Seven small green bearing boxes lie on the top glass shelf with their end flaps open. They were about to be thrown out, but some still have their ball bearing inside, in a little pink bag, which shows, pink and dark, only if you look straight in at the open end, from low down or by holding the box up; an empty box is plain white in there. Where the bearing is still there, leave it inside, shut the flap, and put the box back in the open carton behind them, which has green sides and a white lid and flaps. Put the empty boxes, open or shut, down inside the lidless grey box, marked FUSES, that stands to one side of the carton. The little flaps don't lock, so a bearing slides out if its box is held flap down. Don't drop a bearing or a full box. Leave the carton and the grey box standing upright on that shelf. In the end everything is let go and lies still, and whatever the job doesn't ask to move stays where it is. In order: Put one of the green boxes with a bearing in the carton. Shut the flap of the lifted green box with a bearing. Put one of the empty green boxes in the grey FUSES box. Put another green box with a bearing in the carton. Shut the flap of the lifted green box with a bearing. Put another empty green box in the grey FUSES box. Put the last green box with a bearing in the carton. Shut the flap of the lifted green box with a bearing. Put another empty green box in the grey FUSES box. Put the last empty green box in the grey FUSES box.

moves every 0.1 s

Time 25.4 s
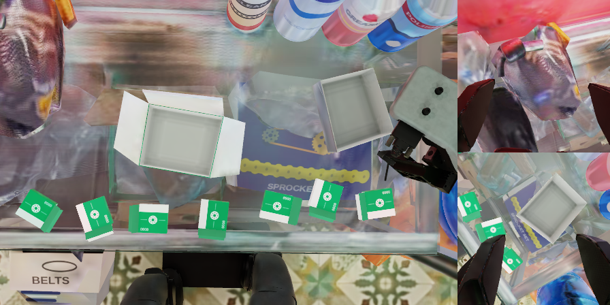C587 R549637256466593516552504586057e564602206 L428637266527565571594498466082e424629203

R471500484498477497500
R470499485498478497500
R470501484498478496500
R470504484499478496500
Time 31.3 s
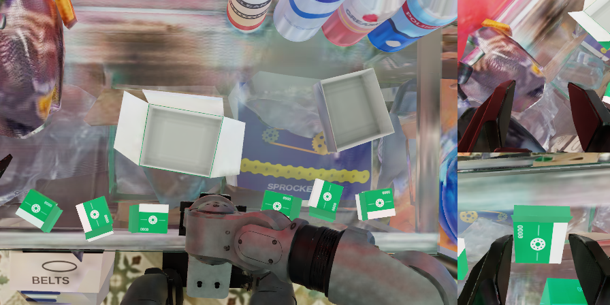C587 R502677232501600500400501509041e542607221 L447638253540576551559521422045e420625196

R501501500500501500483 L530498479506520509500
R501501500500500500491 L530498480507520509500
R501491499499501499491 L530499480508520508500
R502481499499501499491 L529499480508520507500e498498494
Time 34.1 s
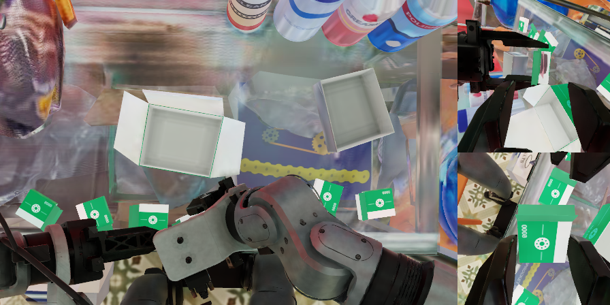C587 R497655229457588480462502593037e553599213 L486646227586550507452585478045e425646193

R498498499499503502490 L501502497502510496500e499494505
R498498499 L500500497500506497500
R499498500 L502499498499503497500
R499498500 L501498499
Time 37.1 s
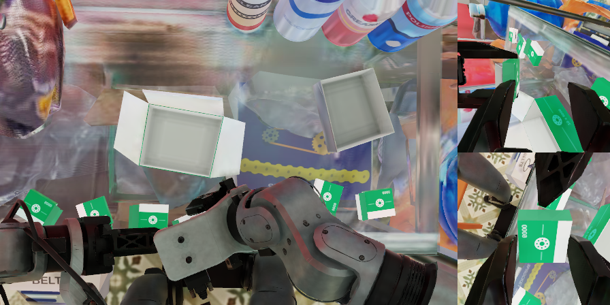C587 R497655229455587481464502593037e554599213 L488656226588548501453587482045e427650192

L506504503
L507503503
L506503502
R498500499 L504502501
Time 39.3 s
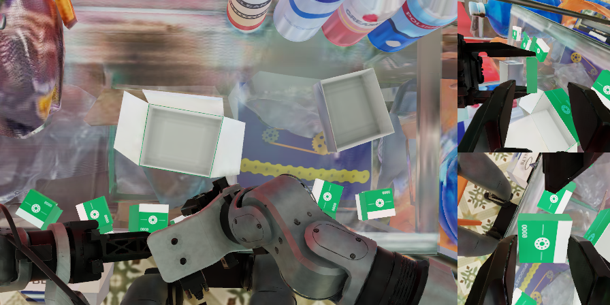C587 R496655230458588479459502591037e551599214 L485650226585553502448584483045e423643193

R499500524508485491490 L488501504500498519500
R498501534510483490490 L482502505500498521511e490466506
R498501541511483491490 L479503506499497522511e491465504
R498504543513482491490 L476506507498497522507
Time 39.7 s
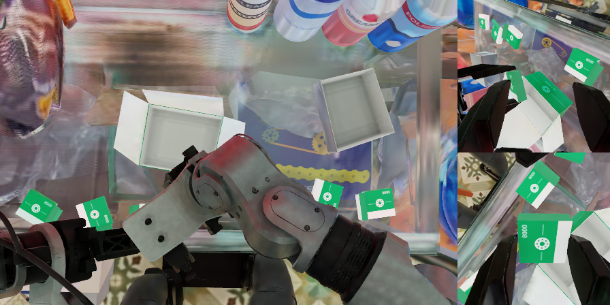C587 R492655240471594481439498579037e541601219 L478649227567574505427567484054e420633195

R500506542513483492490 L476508507497496521500
R502509538513483492490 L476512507497495521500
R503510535513483492490 L476514508497495522500e501483505
R504510530514482493490 L478519508498495523500e502485506
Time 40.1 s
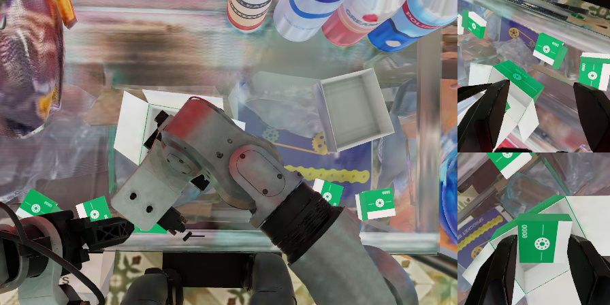C587 R489659251481597488422492562037e531607222 L471652229546589505414546480055e421627198

R505509526515482493490 L478525508497494524500
R507509520513484494490 L481528506496494524500
R507509515512486495490 L483525506498495524500
R507514510508491497490 L485521505498495523500
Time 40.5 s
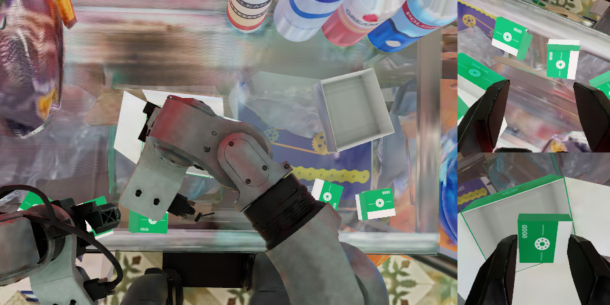C587 R489662256486599499411488544037e526610222 L465659231520598504406520473055e422624201

R507519506504495497490 L487519503497495521500
R507522504502499497490 L490515501497495515500
R506519504502500497490 L492512500497496510500
R507516504502500497490 L495507501499498507500
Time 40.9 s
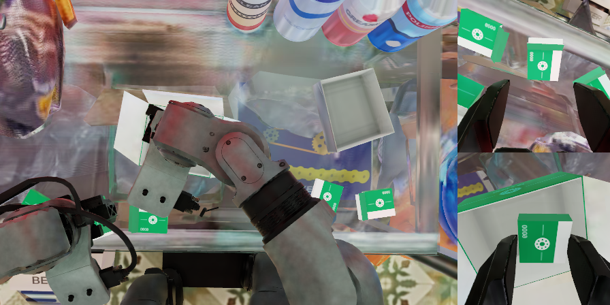C587 R489668257486599500410487541037e526613222 L462663231503600501405503469055e424621204

R506511503 L497503503500499504500
R506509504 L498501503
R506509503 L499500503e501490500
R506510503 L500499503e501488500
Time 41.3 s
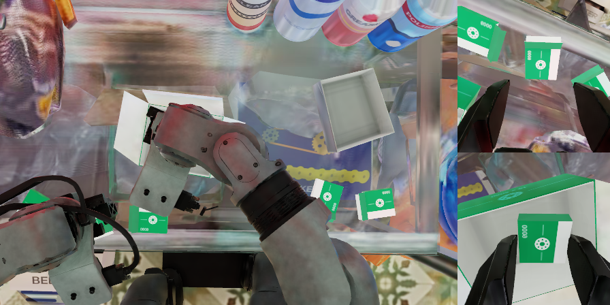C587 R489671257486599500409488541037e526615222 L461663232500600502405501469055e424619205

R506510503 L498501502
R506508503 L499504499
R507507503
R506506503 L500499502
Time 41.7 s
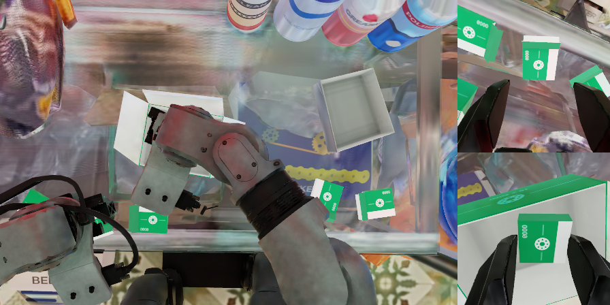C587 R489674257486599500410487541037e525616222 L461664231500600501405500468055e425617204

R506505503501501498514 L500499503e501492500
R506503503501501498506 L500499503e501492500
R507502503
R507502503
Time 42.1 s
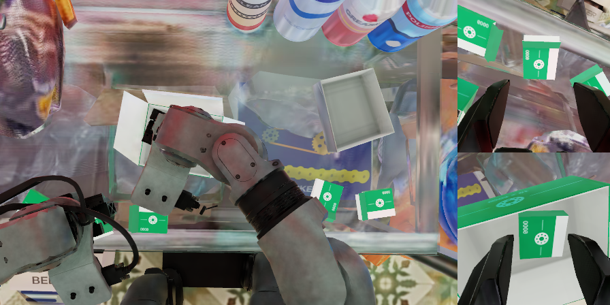C587 R489674257486599500410487541043e525617222 L461664231500600501405500469055e425616204

R507502503 L500499502
R507502504 L500499502
R507502504 L501499502
R507501503 L500499502
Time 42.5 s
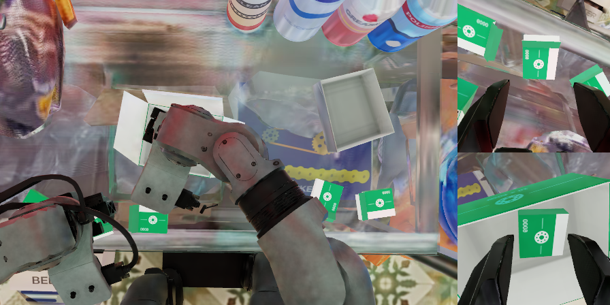C587 R489674257486599501410487541043e525617222 L461664232500600501405500468055e425616204

R507502502 L500499502
R506502502 L500499501
R507501503501501497500 L500499501
R507501503
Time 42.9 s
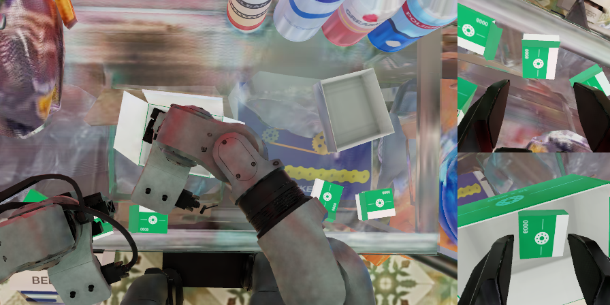C587 R489675257486599501410487541043e525617222 L461664232500600501405500468055e425616204

R507502502
R506501502
R506501503
R507501503
R507501504
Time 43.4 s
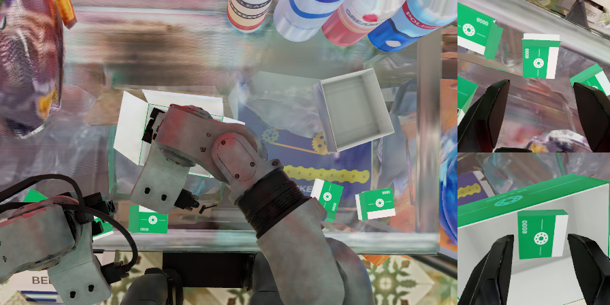C587 R489675257486599501410487541043e525617222 L461664232500600501405500468055e425616204

R507501502
R507501503
R507501503
R507501503
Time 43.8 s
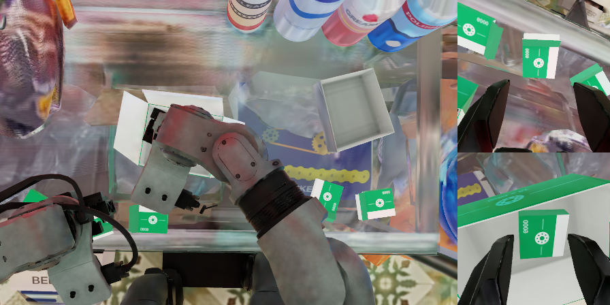C587 R489675257486599501410487541043e525617222 L461664232500600501405500468055e425616204

R506501503
R506501502
R507501503
R507501502
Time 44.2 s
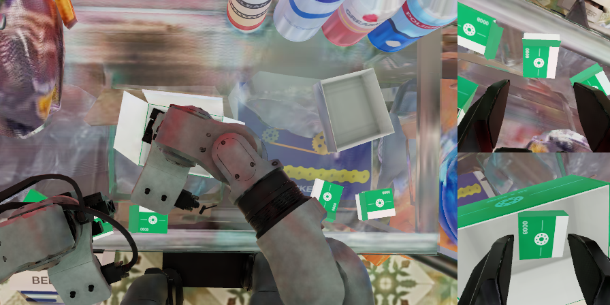C587 R489675257486599501410487541043e525617222 L461664232500600501405500468055e425616204

R507501503
R507501503
R507501504
R507501503
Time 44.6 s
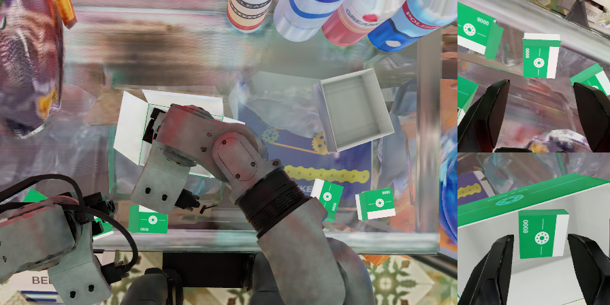C587 R489675257486599501410487541043e525617222 L461664232500600501405500468055e425616204

R506501502
R506501502
R507501503
R507501503
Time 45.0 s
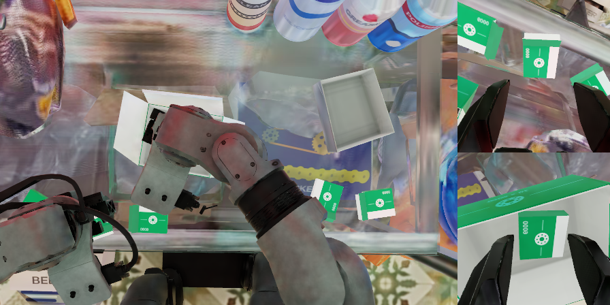C587 R489675257486599501410487541043e525617222 L461664232500600501405500468055e425616204

R507501503
R507501503
R507501503
R507501504
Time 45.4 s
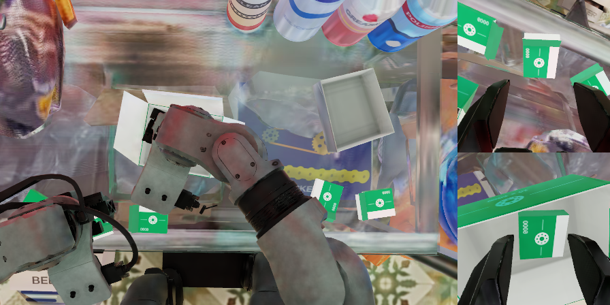C587 R489675257486599501410487541043e525617222 L461664232500600501405500468055e425616204

R507501503
R507501503
R507501502
R507501502
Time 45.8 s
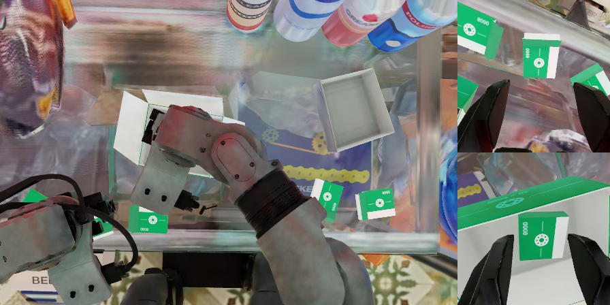C587 R489675257486599500410487541043e525617222 L461664232500600501405500468055e425616204

R507501503
R507501504
R507501504
R507501504
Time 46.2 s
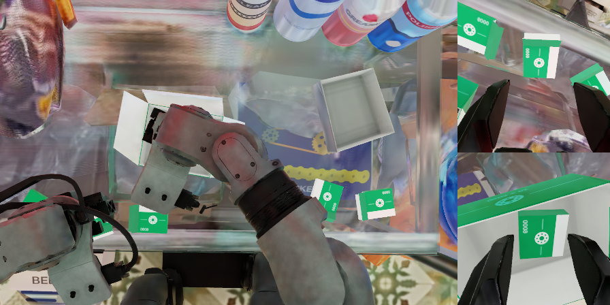C587 R489675257486599501410487541043e525617222 L461664232500600501405500468055e425616204

R507501502
R507501502
R506494502 L501505499500501500500
R507486503 L501511498
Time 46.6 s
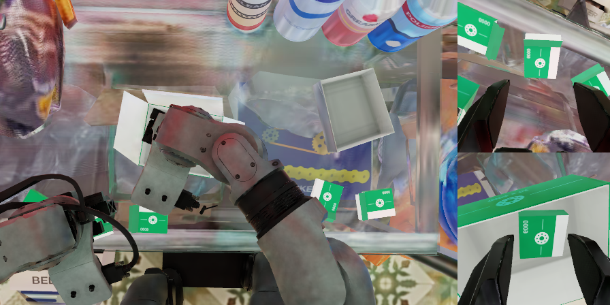C587 R489674257487599501409488541043e525616222 L461665232501600501405501468055e425616204

R506473501 L501520497500502500500
R504464499 L500526497
R503474499 L499519498
R503482496500500503500 L499515499
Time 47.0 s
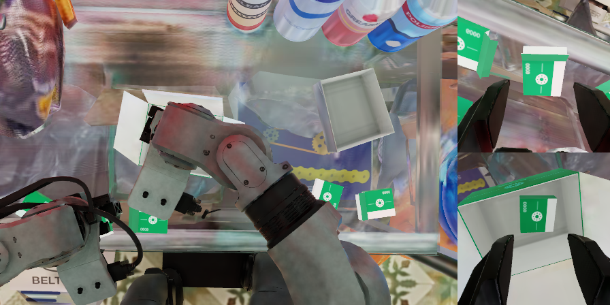C587 R490664257487599502409488540043e529610222 L462671231501600501405501470055e425618205

R504484495501499506500 L499514499e502498502
R504480488503498513500 L499513498e502497502
R503479481504496518500 L498509498
R505479471504496520500 L498506497
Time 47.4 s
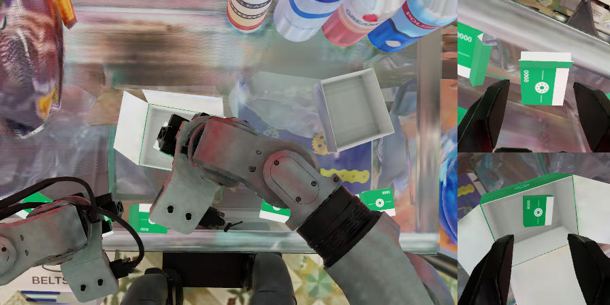C587 R493658255474596504412475540043e539605221 L462674231501600502405501470055e425617205

R502481463504494520500 L499503499
R501488472503495513500 L499502499
R501489471502496514500 L499502499500500501471
R504487470503497518500 L499501499500500501471
